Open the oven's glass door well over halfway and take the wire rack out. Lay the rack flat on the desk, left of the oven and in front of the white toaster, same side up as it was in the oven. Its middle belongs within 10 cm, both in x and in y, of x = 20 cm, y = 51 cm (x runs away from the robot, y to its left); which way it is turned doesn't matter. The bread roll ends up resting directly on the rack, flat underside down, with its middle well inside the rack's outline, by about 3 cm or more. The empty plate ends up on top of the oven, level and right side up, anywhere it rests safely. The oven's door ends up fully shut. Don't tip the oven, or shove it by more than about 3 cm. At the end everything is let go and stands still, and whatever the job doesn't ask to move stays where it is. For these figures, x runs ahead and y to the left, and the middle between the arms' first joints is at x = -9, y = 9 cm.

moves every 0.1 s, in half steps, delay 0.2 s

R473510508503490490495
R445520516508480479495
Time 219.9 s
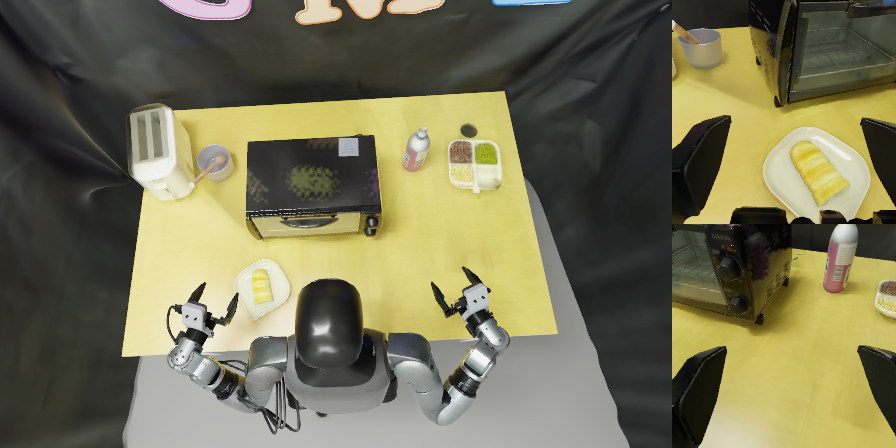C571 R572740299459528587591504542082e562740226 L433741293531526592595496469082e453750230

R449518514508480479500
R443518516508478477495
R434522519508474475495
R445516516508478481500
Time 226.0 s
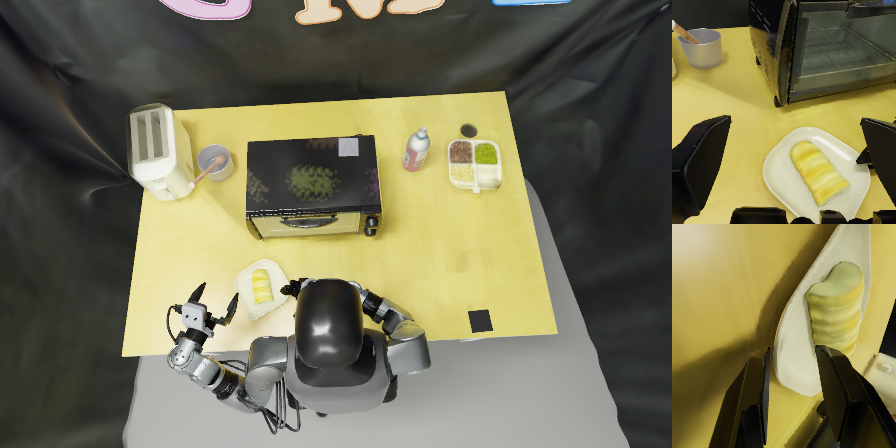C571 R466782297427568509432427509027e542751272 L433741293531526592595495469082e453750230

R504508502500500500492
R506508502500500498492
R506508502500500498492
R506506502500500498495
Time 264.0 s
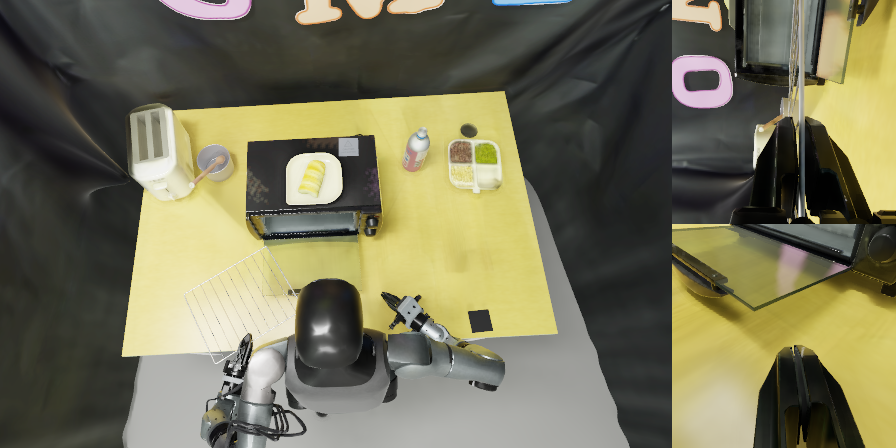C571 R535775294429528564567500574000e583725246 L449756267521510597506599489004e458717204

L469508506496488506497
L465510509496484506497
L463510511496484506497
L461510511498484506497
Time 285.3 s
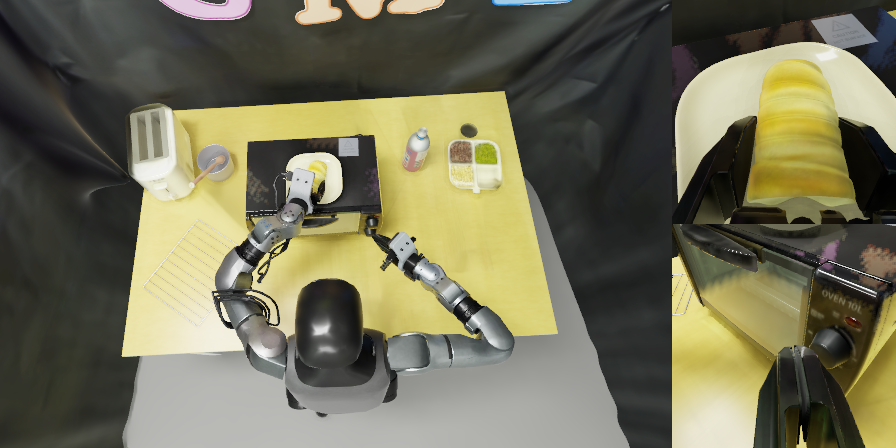C571 R528743325429528565568502574000e586716259 L490732362528546585595501468049e446719293

L498464498e510492507
L498472498e510498507
L490474497
L480474494502498498490
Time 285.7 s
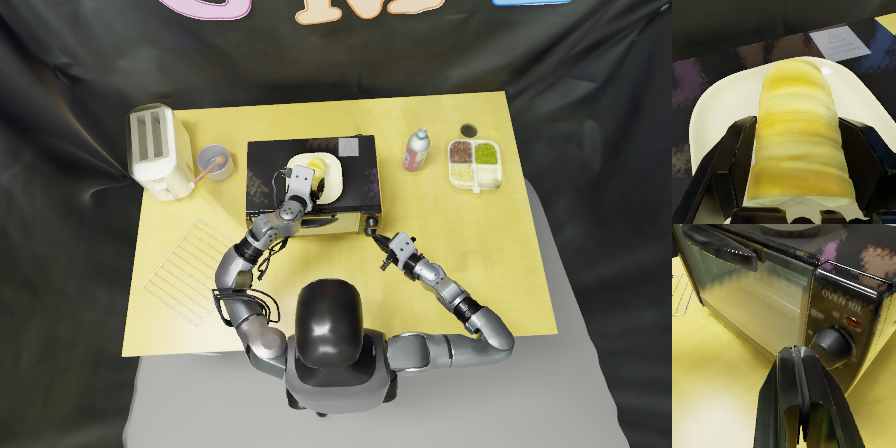C571 R528743325429528565568502574000e586716259 L490727362528546584595501467049e446717294

L479470490504498498490
L483468487506500496490
L485470487504502496490
L489478489
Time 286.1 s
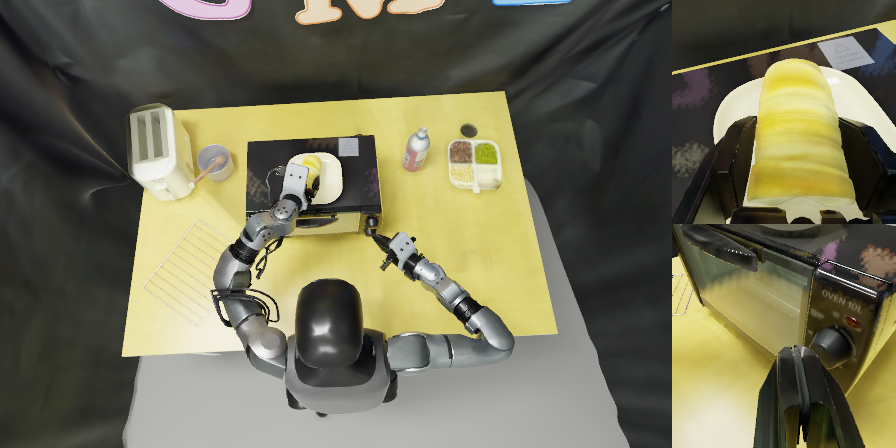C571 R528743325429528565568502574000e586716259 L486723361527544586595502469049e445717293

L489482489502502498490
L485476489504502496490e494508496
L481474487504502496490e494508494
L479474486
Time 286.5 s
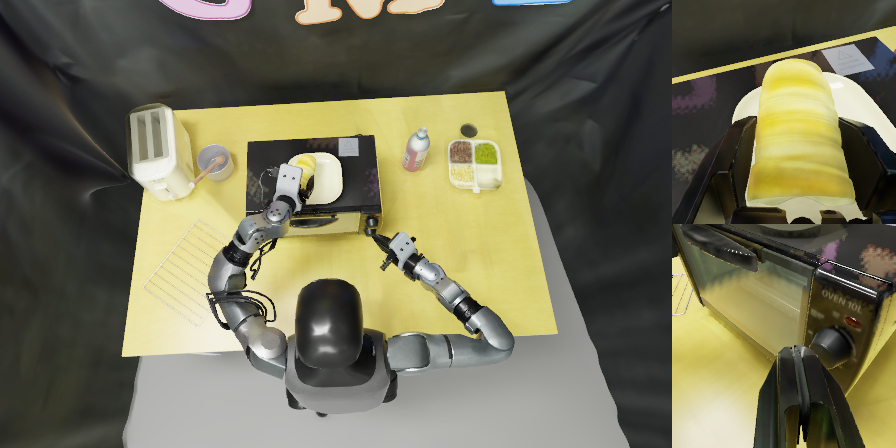C571 R528743325429528565568502574000e586716259 L483719359527543586595502469049e442716292

L475472488506500498490
L483480491
L494488494
L502496496
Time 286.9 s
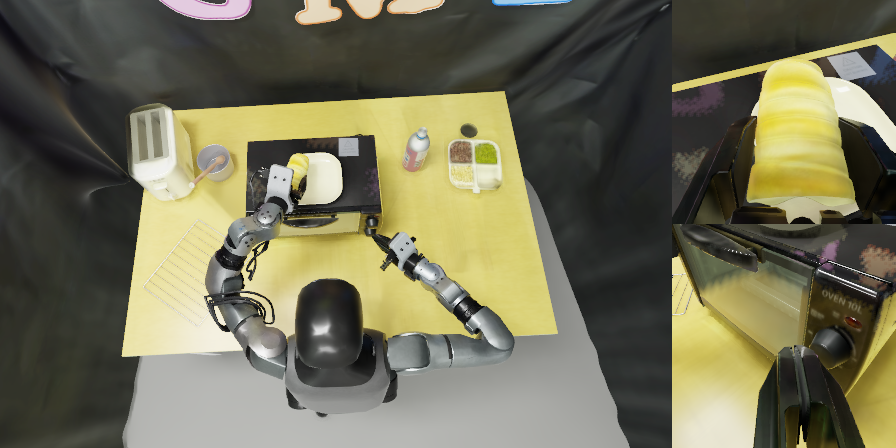C571 R528743325429528565568502574000e586716259 L479715358527540588595502470049e441716291

L502496496
L502496498
L500498498
hold
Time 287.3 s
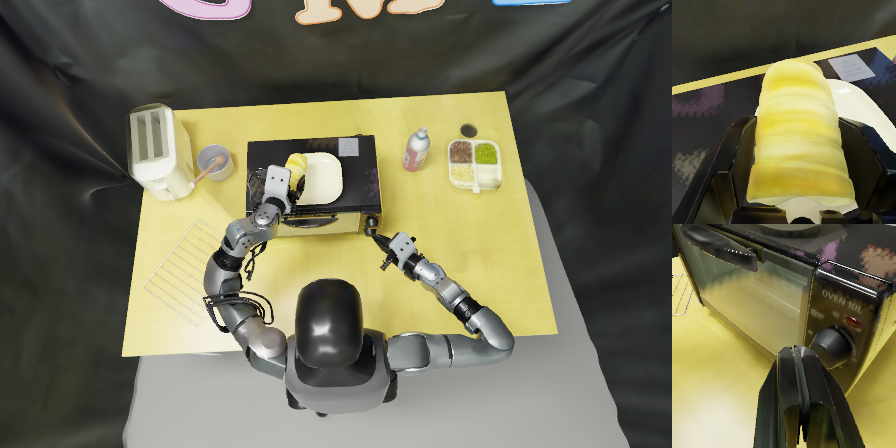C571 R528743325429528565568502574000e586716259 L479714357528540588595502469049e440716290

hold
hold
hold
hold
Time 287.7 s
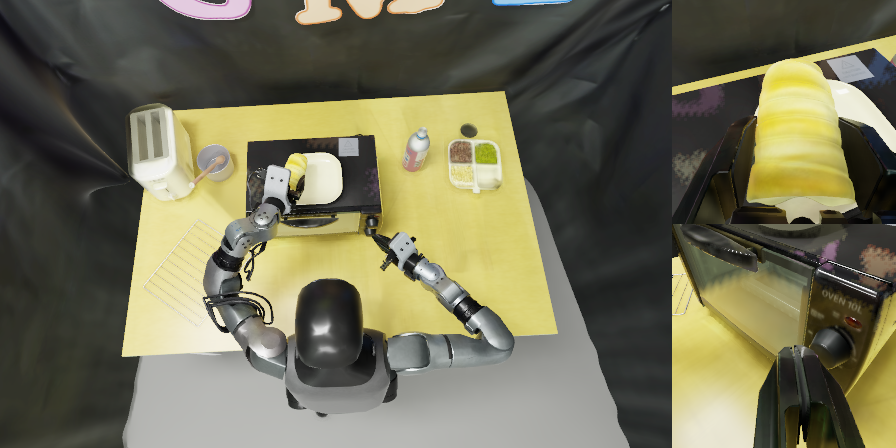C571 R528743325429528565568502574000e586716259 L479714357528539587595501469049e440716290

L500500500e500502500
L500494502502500496490e500506500
L501490508507500490490e502510500
L501482512511502487490e502514500
L497472518515500481490e504518500
L490462521520500479490e504522500
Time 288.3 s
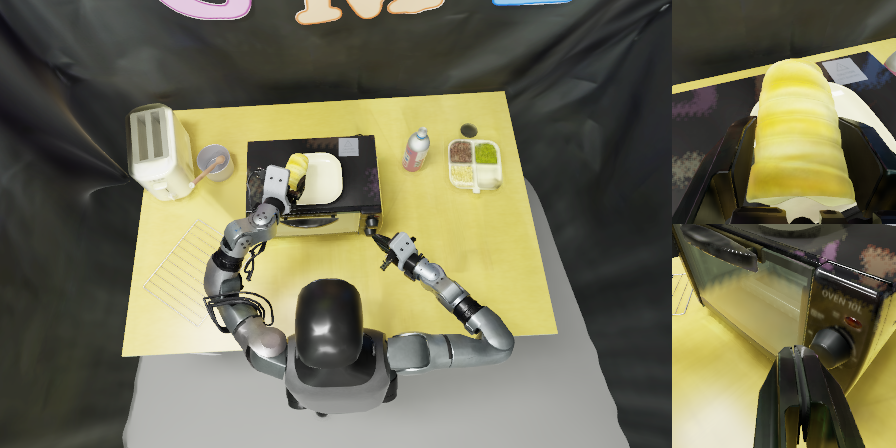C571 R528743325429528565568502574000e586716259 L479714357531538587595498468049e440717290

L482458523524500476490e506526498
L470454524526498474490e506530496
L460452523528496474490e506532494
L448452522532494474490e509534493
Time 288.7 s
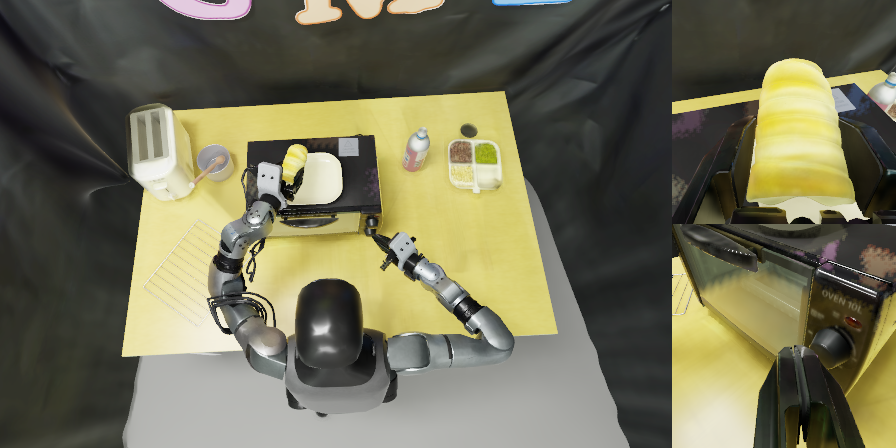C571 R528743325429528565568502574000e586716259 L478709360537524590593488465049e441721289

L432456519534490477490e507538490
L419464514534488479490e509540487
L405470509533484483490e509540485
L396486500531482486490e510542481
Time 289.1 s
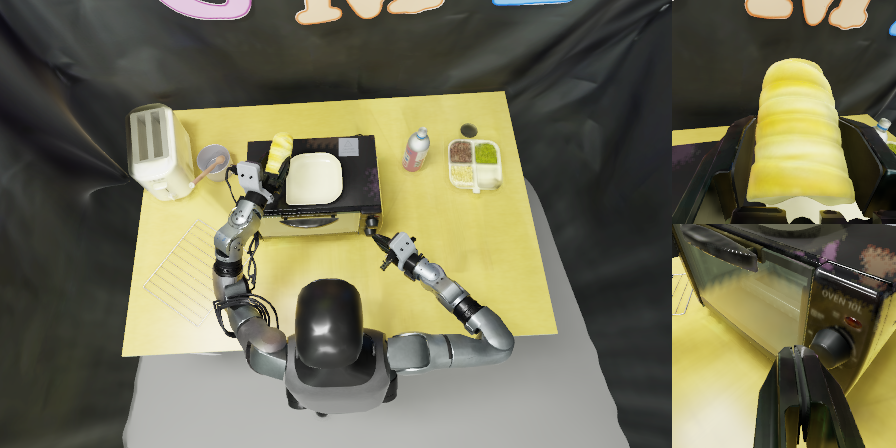C571 R528743325429528565568502574000e586716259 L470702364537502593591478465049e442728288

L388502491529478494490e510544477
L381518483524476500490e512544475
L380532473520474506490e512542473
L380552463513474511490e512542469
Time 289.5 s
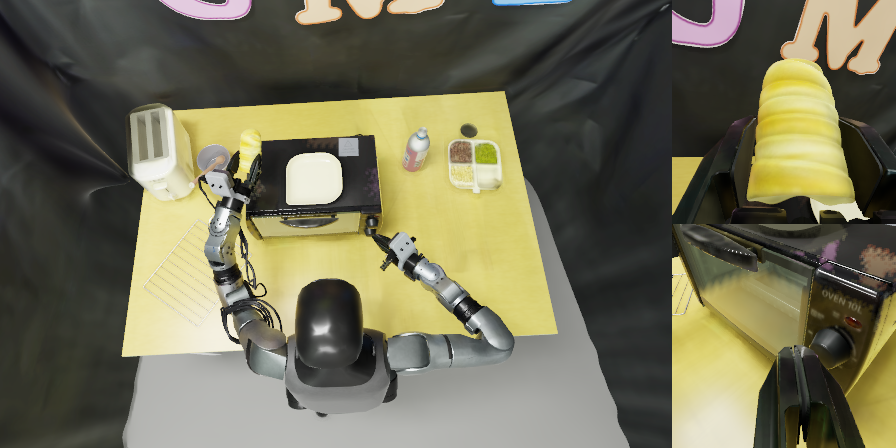C571 R528743325429528565568502574000e586716259 L451702364526483595592475470049e444736284

L387570453505474516490e513540465
L394584446496474522490e513538463
L404596439488476523490e513536461
L417608431480480525490e513532459
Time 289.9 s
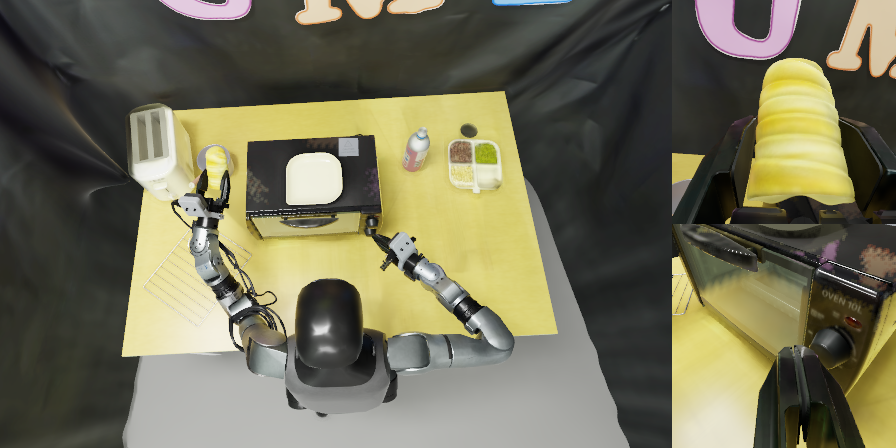C571 R528743325429528565568502574000e586716259 L430713357512478597597480483049e446744278

L428614424474484524490e515530459
L440618417468486522490e515526459
L450620414462490519490e515524459
L463616411461492517490e513520461
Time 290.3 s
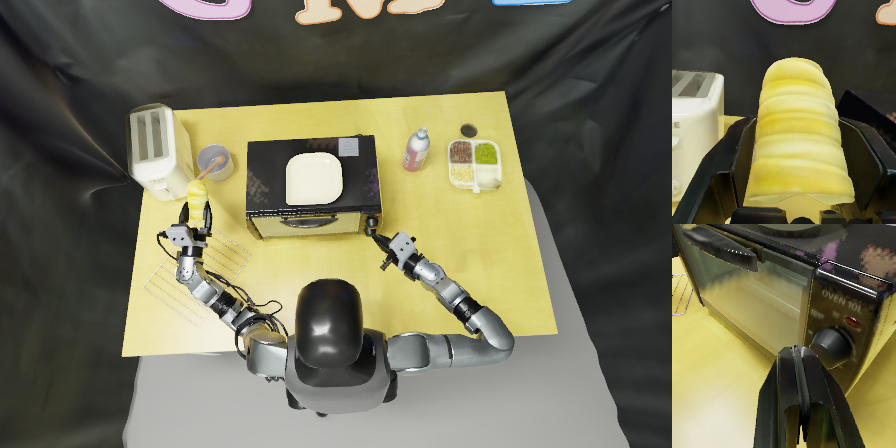C571 R528743325429528565568502574000e586716259 L414733344502491600599490497049e449750270

L473608412459496513490e513518463
L482602414459498509490e513514465
L488590419463500507490e510512469
L496578427468502504490e510510473
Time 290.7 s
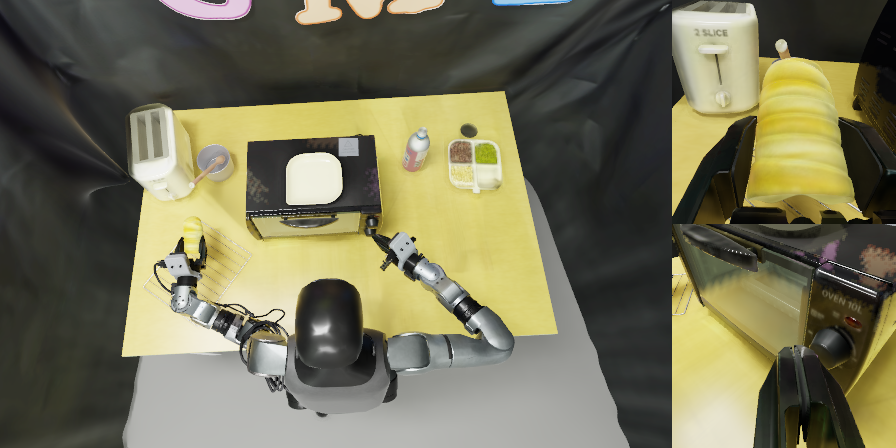C571 R528743325429528565568502574000e586716259 L407753327496513599600496504049e452754263

L501562438472502502490e508508479
L504546454478502502490e507506483
L504530470484502503490e505504488
L505514488490504503490e501502492
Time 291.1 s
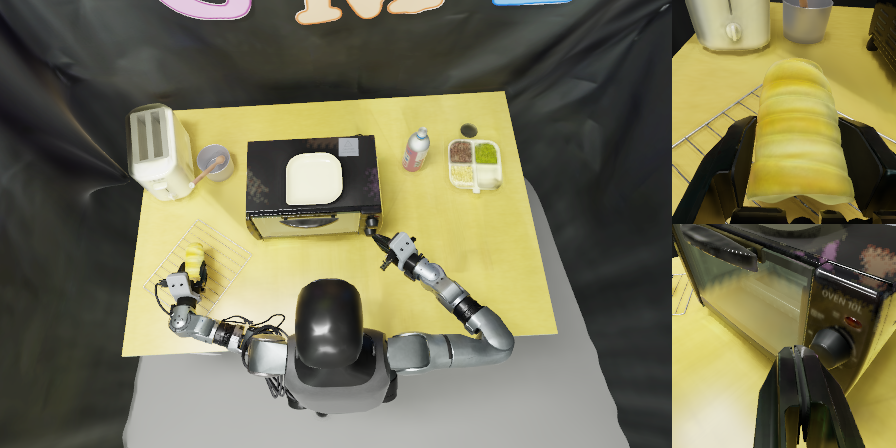C571 R528743325429528565568502574000e586716259 L405766315495530595600497506049e453755259

L506506496494504504490
L506504500496504504490
L506502502496504504490
L506502502496504504490
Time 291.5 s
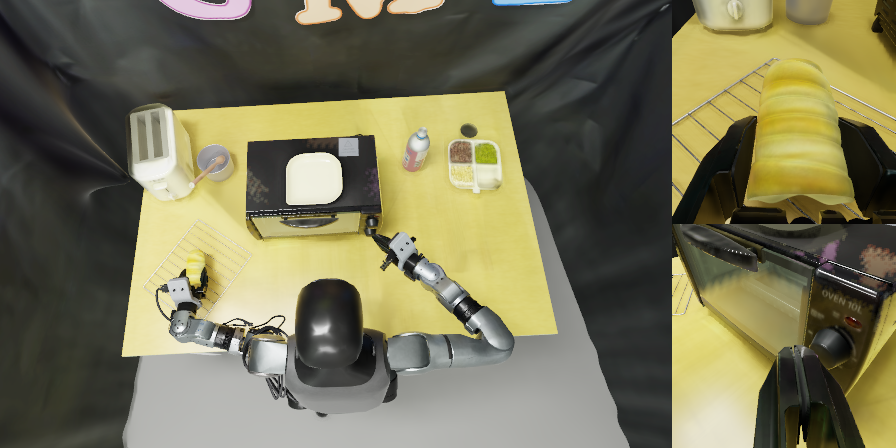C571 R528743325429528565568502574000e586716259 L405769312495534594600497507049e454756258

L506502502496504504490
L506502502
L504500502
hold
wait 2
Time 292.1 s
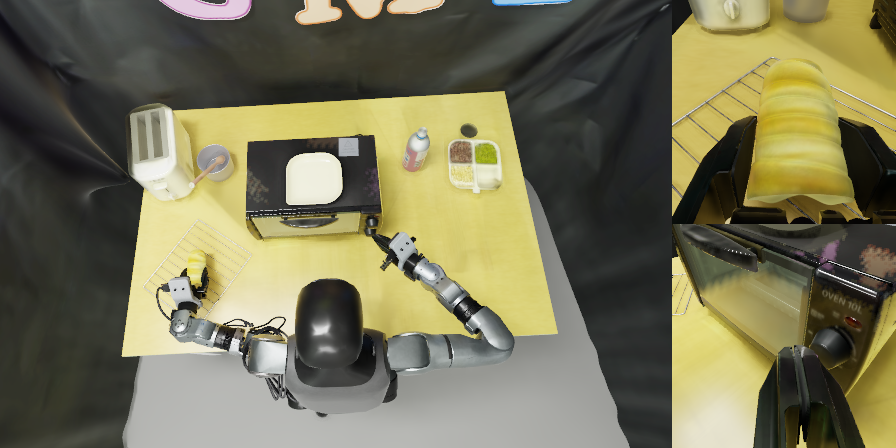C571 R528743325429528565568502574000e586716259 L406769312496535594600499505049e454756258

hold
L498512500496500500490
L498522500
L498528500492502499490
L496524500492500499490
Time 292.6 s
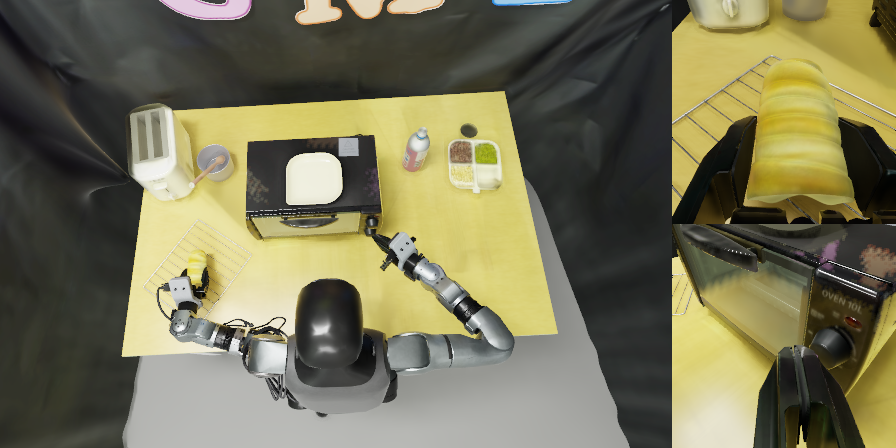C571 R528743325429528565568502574000e586716259 L406770312496536593600498505049e454756258

L496522500494500500490
L498522500494500500490e493500487
L498520500e493498487
L500514502496500500490
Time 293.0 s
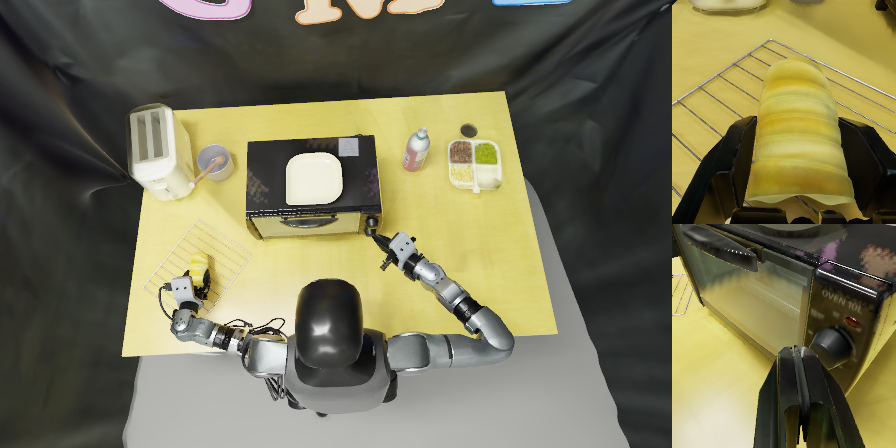C571 R528743325429528565568502574000e586716259 L406774312496540591600498505048e453756257

L500510506
L498510502
L498510502498500500490
L498508502
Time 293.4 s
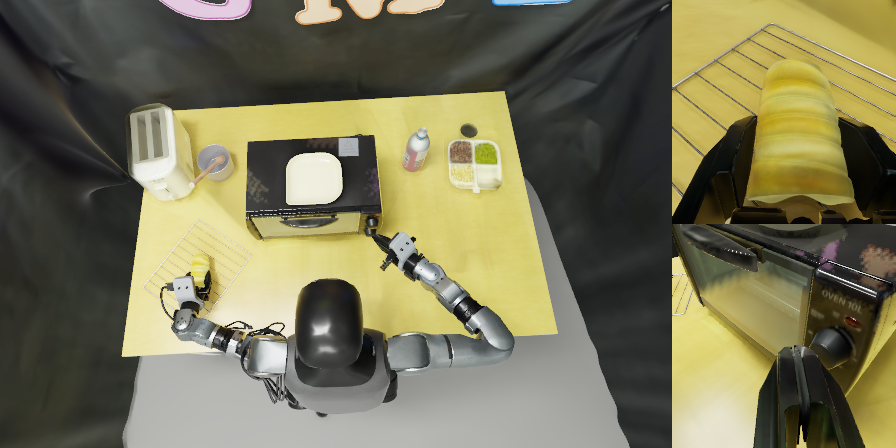C571 R528743325429528565568502574000e586716259 L405778311496544590600499505048e453756256

L496508500
L496510500
L496510500
L498510500
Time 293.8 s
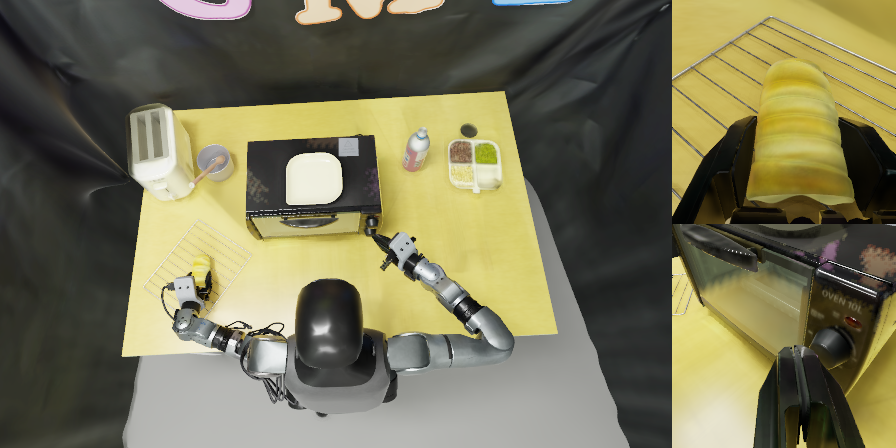C571 R528743325429528565568502574000e586716259 L405779312497544590600498505048e452755256

L498508500
L498508500
L498510500500500500490
L496508500
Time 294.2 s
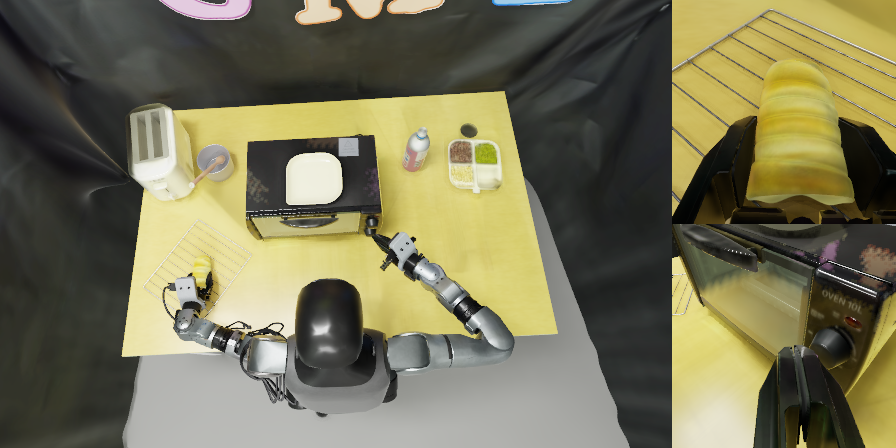C571 R528743325429528565568502574000e586716259 L405781312497545589600499504048e452755256

L498504500
hold
hold
hold
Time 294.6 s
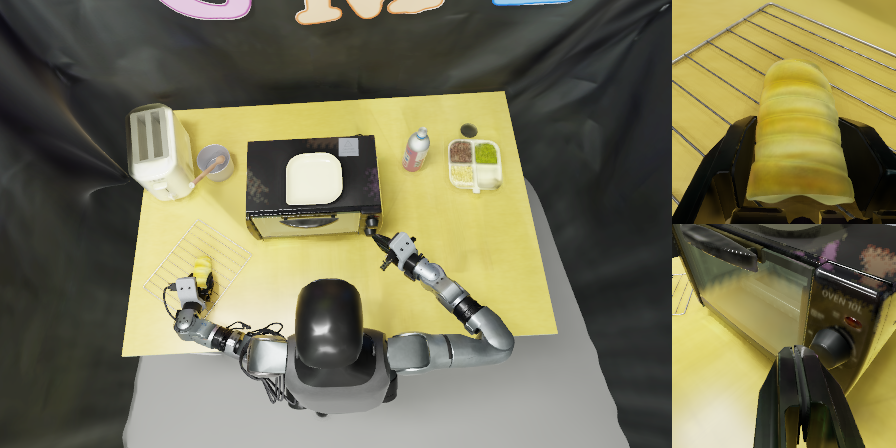C571 R528743325429528565568502574000e586716259 L405783312497545589600499504048e452755256

L498500500500498500524
L498500500500498500525
L500500500500500498516
hold
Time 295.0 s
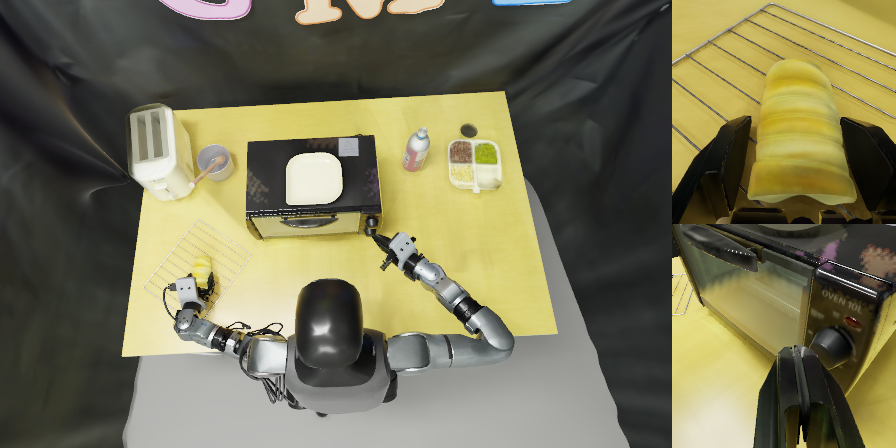C571 R528743325429528565568502574000e586716259 L405783311496545589600499505063e452755256

hold
hold
hold
L500488500500500500510
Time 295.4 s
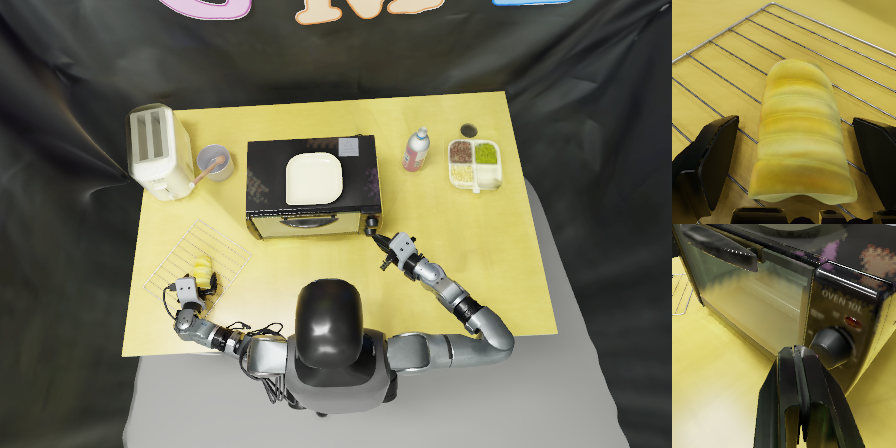C571 R528743325429528565568502574000e586716259 L405783311496545589600499505072e452755256

L500476498500500500510
L500466498502500502505
L502468496
L502468494
L500468494
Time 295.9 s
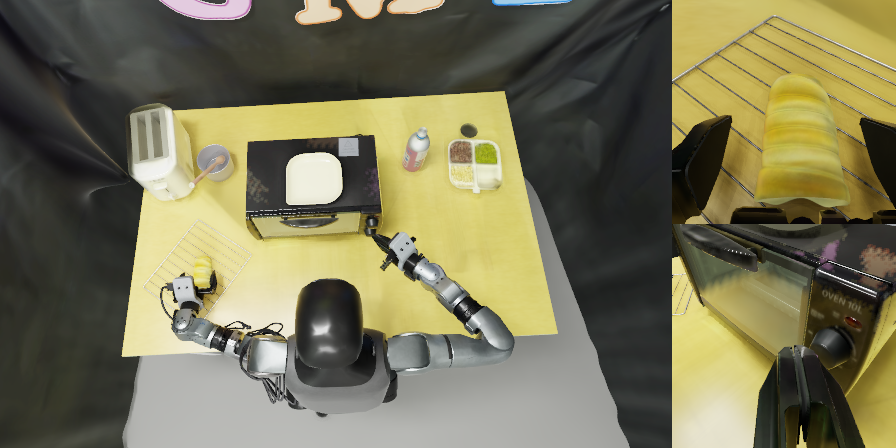C571 R528743325429528565568502574000e586716259 L405778311496544590600499505081e452755256

L500468494
L500478496
L498476494502500500500
L499472492e493498485
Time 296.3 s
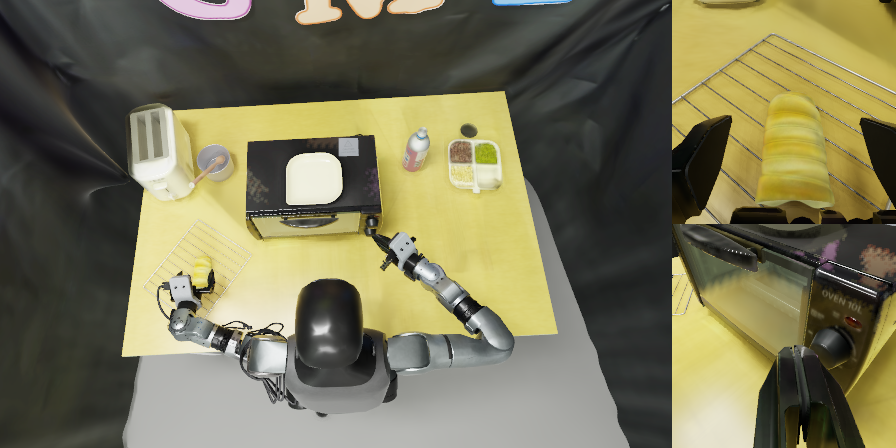C571 R528743325429528565568502574000e586716259 L405773311496543590600498505081e452755256

L499466492504500502500e493498481
L500464494508500501500
L502464498510500501500
L500464494508500501500
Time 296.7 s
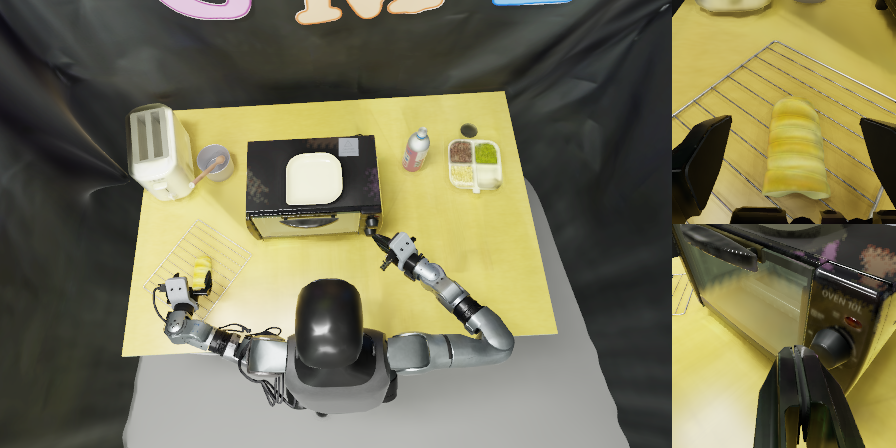C571 R528743325429528565568502574000e586716259 L405768309496543590600498505081e451755254

L499462490506500502500
L499464490506500500500e489496481
L499476492e491496481
L500488498
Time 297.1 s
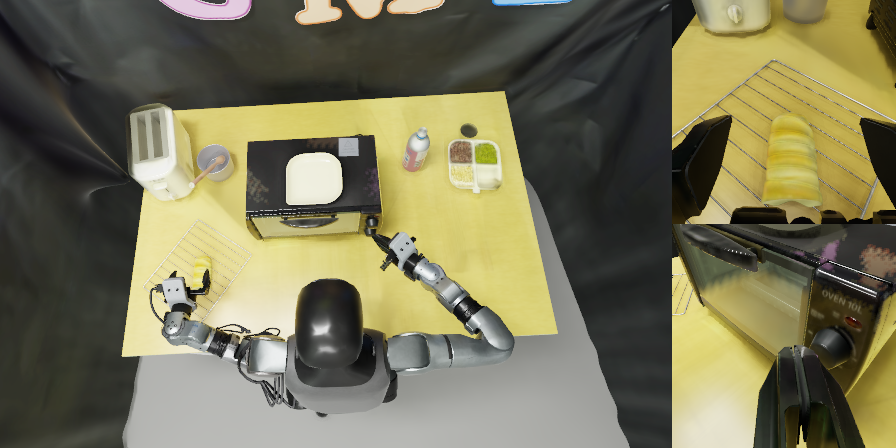C571 R528743325429528565568502574000e586716259 L405762309496539592600499504081e450755253

L502496502
hold
hold
hold
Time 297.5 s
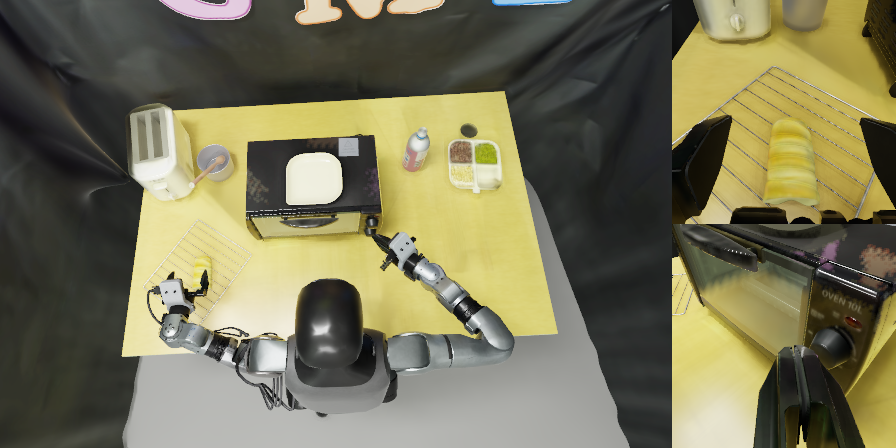C571 R528743325429528565568502574000e586716259 L405760308497537593600498504081e449754251

hold
hold
hold
hold
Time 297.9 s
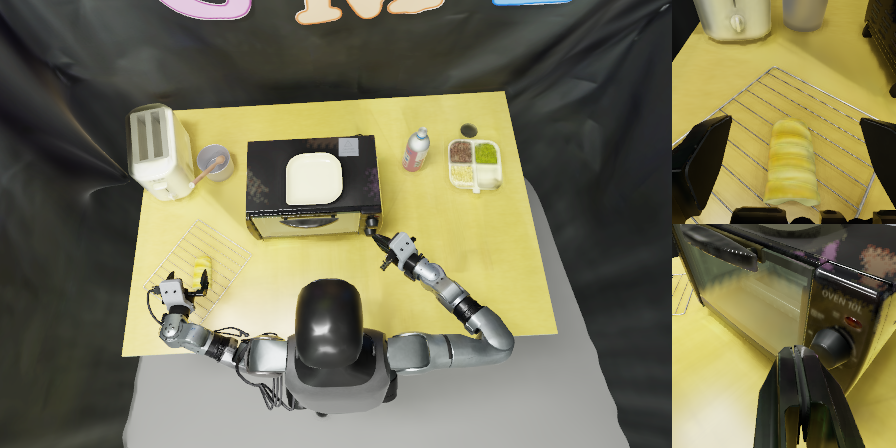C571 R528743325429528565568502574000e586716259 L405760308497537593600498504081e449754251

hold
hold
hold
hold
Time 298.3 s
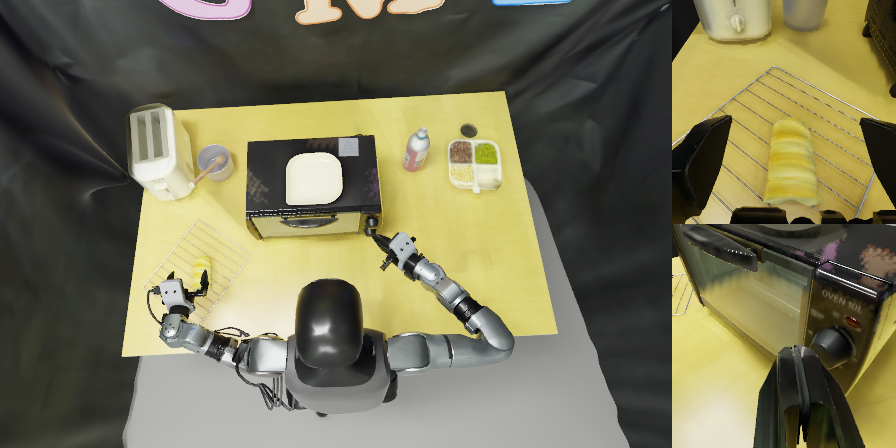C571 R528743325429528565568502574000e586716259 L405760308497537593600498504081e449754251

hold
hold
hold
hold
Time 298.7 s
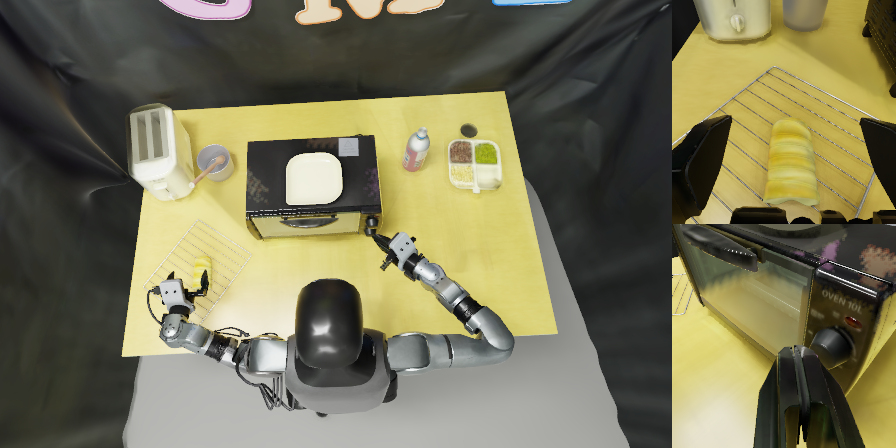C571 R528743325429528565568502574000e586716259 L405760308497537593600498504081e449754251

done
